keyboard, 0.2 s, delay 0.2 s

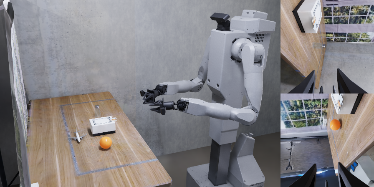R 30 740 1860, -63 18 -76, 11 98 14, 32. L 77 734 1733, -98 16 15, -16 -99 2, 32. Base. Camera 914, 0 34 94, 100 0 0

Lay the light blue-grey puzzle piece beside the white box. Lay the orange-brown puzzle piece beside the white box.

R> x1 L> x1 B 11 0 0.0
